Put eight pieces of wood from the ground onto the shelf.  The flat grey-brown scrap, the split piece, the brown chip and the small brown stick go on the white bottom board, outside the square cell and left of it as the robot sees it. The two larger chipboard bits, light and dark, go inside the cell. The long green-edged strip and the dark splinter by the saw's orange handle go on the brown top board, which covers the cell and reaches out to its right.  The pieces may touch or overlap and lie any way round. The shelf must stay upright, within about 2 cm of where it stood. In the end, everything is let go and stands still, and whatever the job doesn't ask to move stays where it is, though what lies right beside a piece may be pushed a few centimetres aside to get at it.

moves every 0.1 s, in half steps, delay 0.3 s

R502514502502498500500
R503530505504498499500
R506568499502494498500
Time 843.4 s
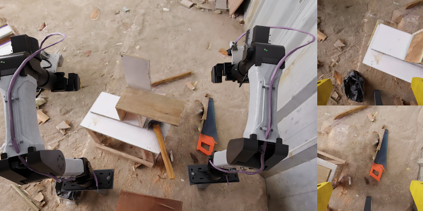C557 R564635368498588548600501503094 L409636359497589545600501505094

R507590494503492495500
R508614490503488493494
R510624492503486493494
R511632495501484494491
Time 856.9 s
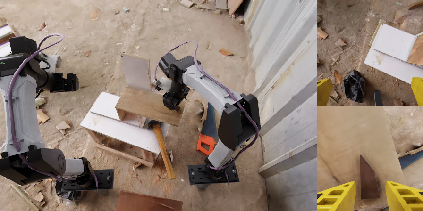C557 R514670363493599509563497578035 L404641360495590544599500512094

R636446439513492503500 L389618533499432476491
R645466426513490501500 L390618529499424476494
R639482426510488498500 L397618523499418476490
R626488431508486498500 L400618519499414476493
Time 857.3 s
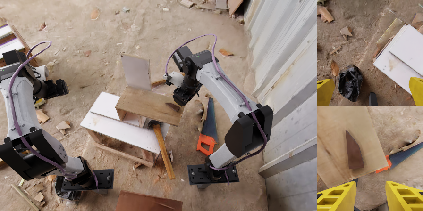C557 R530658360491598518565492575035 L387659362490593536591493542087

R589494447504484499500 L404620509497410476490
R559500460500484500500 L406622503497408478494
R519508473497482503500 L411626496495406479490
R500512480495486503500 L414628491495404479493
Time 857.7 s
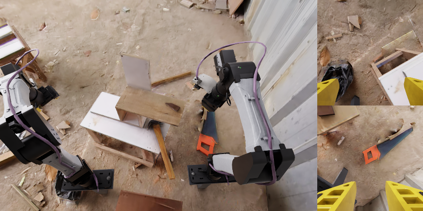C557 R555653351495596527569484571035 L372679364490596528565485575075

R490512482495488505500 L417632486493402479490
R490512484495492505500 L422634481493402479494
R490512484495494505500 L425636476492402481491
R490512484495496505500 L425632476492404483494
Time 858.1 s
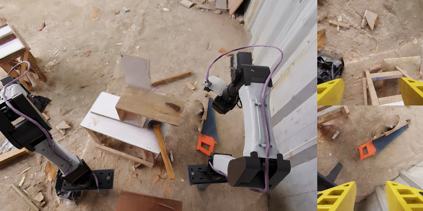C557 R558652350495596527565482574035 L359699363491598519523483596063

R493508485495496505500 L424634474493404487491
R496504491 L427638469491406488494
R497502497 L434646462491410488492
L437650459489414486495
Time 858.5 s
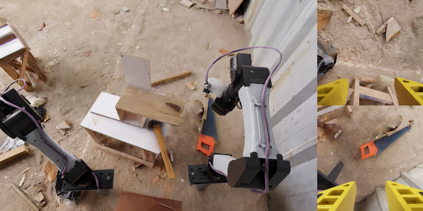C557 R557653348493597525563485576035 L348721359494599511476488596053

L440654454489422488495
L440654454489430488500
L451642454490448492500
L459630454490466492500
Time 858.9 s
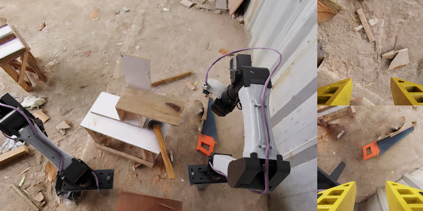C557 R556654348491597524563486577035 L337745355498600505438495578045

L477598460490480494500
L485572469493490495500
L501542475493494495500
L506526480493496495500
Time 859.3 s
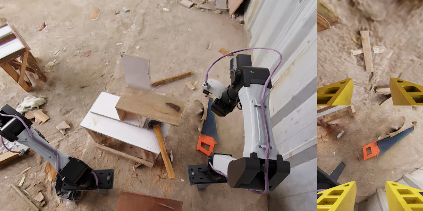C557 R557654348491597525563486577035 L328766350500600503423498563043

L512518481492498494500
L514518478492498494500
L518520478492498492500
L519522477492498492500
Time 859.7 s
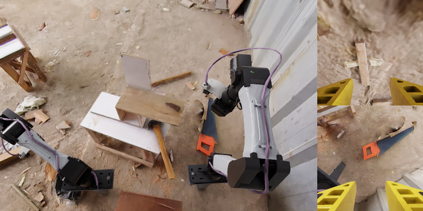C557 R557654348491597525563486577035 L326769350498600504422497562043

L519520477492498492500
L518514482492498494500
L512504489495498495500
L505500495
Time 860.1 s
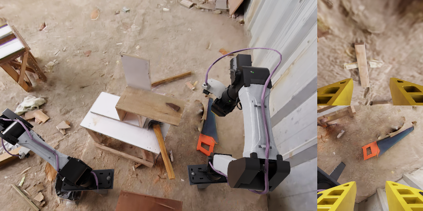C557 R557654348491597525563486577035 L327771348500600502421498562043

L503498497
hold
hold
hold
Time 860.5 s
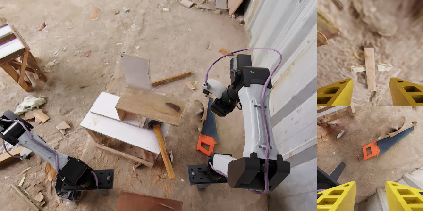C557 R557654348491597525563486577035 L328771347502600500421502561043

L494514493502496502500
L491530486502494502500
L491546486502494502500
L493558489
L496550499
L495538505
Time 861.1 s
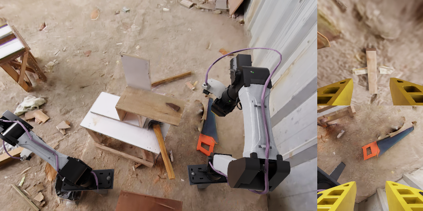C557 R557654348491597524563486577035 L328774344503600499420502559043

L490518510
L487506513505500505500
L486500511503500505500
L490502510
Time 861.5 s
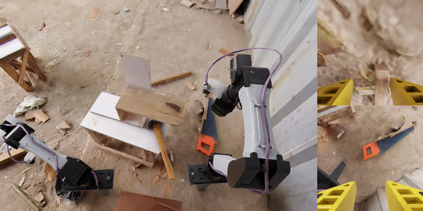C557 R557654348491597524563486577035 L329782342504600499419504559043

L495504507
L497504507
L497504505
L497502505
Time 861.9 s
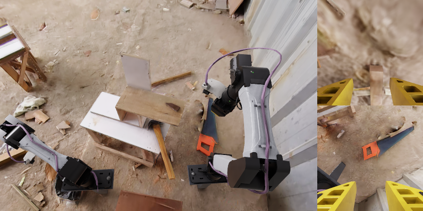C557 R557654348491597524563486577035 L328781343503600499419502558043

L499502504
L499500504
hold
hold
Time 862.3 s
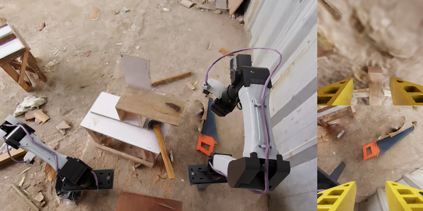C557 R557654348491597524563486577035 L328782343502600500419501558043

hold
L500500500502500500465
L500500500502500500465
L500500502500500500482
L502500502500500498495
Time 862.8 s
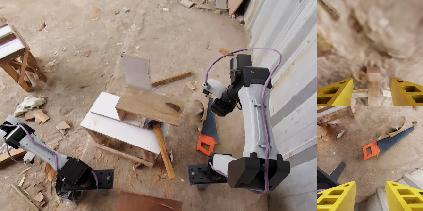C557 R557654348491597524563486577035 L327782344501600500419501558027

L502500502500500498495
L502500498500500498495
L504490499
L504480499
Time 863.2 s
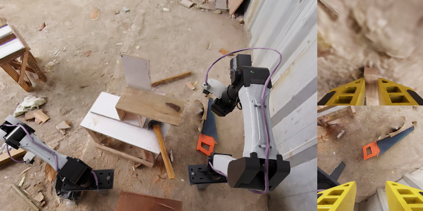C557 R557654348491597524563486577035 L327782344501600500419500558014

L502460502
L498442502499500496490
L495410503499500496504
L486378509
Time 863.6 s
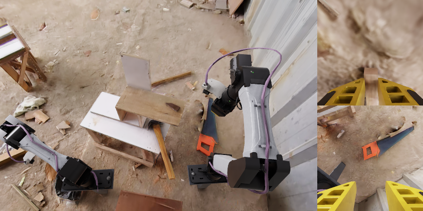C557 R557654348491597524563486577035 L327782344501600500419501558014

L476372514503500505500
L475380516506500507500
L484420510505500505500
L497452503
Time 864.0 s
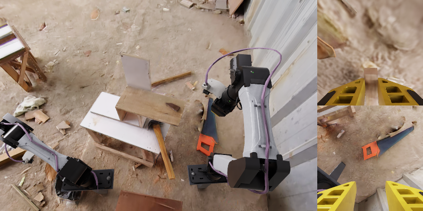C557 R557654348491597524563486577035 L328772343505600498419505558014

L504472501
L502474502
L499472504
L497472505
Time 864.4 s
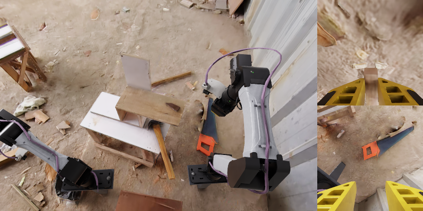C557 R557654348492597524563486577035 L326765344502600500419502558014

L493472506
L488474509
L489482507
L495492503
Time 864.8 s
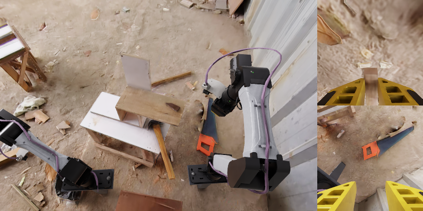C557 R557654348492597524563486577035 L328764344504600499419504558014

hold
L503504497
L502504498
L502504498
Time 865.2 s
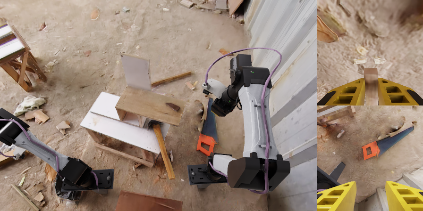C557 R557654348492597524563486577035 L326761345502600501419501558014

L502504500
L502504500
L502504500
L502504500
L502504500
L502504500
L516486507498502500500
L530470514
L554432531498520500500
L563392553501536504500
L571362570503558505500
L577354571503572503500
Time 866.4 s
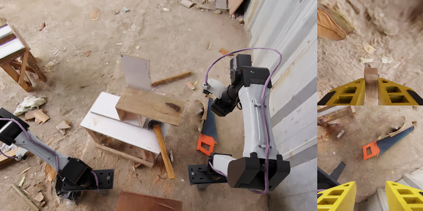C557 R557654348492597524563486577035 L332760344506600499420505559014

L583366559500582502500
L591380547498588498500
L595390538495592495500
L593390539493596495500
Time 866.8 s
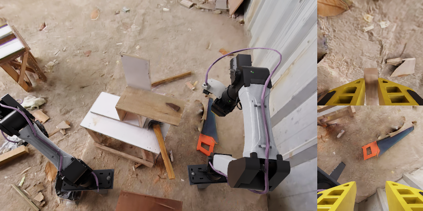C557 R557654348492597524563486577035 L344738357502600501443500582014

L593390539495598497500
L591390539496598499500
L590390543498598500500
L591392547500598500500
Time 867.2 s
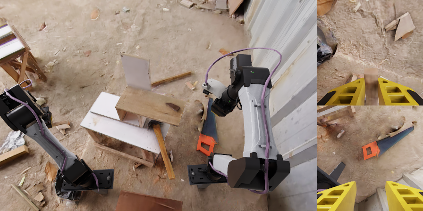C557 R557654348492597524563486577035 L358721365503600499485502599014

L599398549500596502500
L607404548500596502500
L619414547500592502500
L626422549500590502500
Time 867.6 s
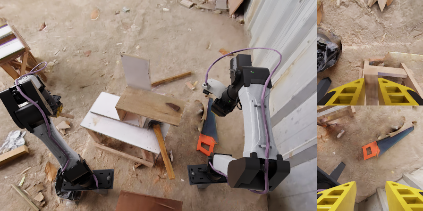C557 R557654348492597524563486577035 L374705373502600498534501594014

L636438549503580503500
L642450550505572503500
L625472544507552503500
L604488542509536502500
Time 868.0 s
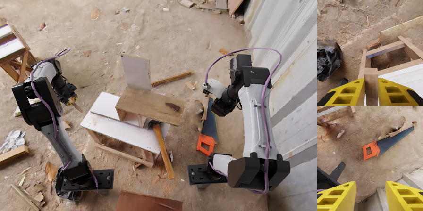C557 R557654348492597524563486577035 L395695382501600497573501569014

L573522535509518502500
L554550531509506502500
L534572523507500503500
L520586516
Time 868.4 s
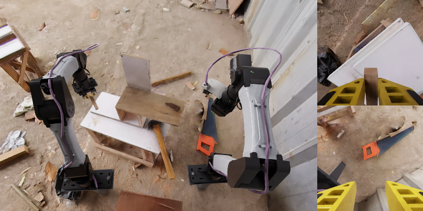C557 R557654348492597524563486577035 L416693387501600498588500547014

L509578514502498502500
L505566511502498502500
L503542514502498502514
L504526516504498501512
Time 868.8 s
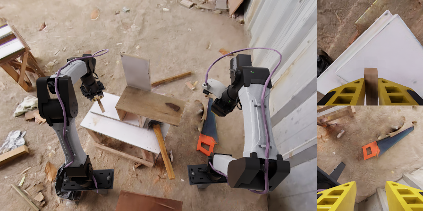C557 R557654348492597524563486577035 L420702386501600498588500547014

L502520516502498502508
L501518514
L502518510
L502518510
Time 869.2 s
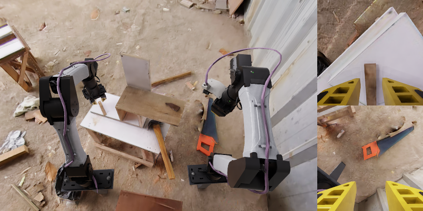C557 R557654348492597524563486577035 L420705387501600499588500547026

L502514510
L500508510
L498502509
L497498507
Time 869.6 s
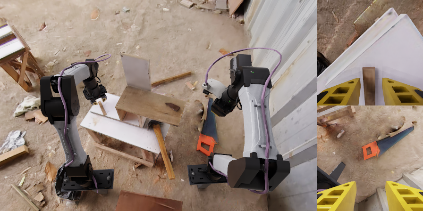C557 R557654348492597524563486577035 L421707387501600498588500548026

L497496505
L497496503
hold
hold
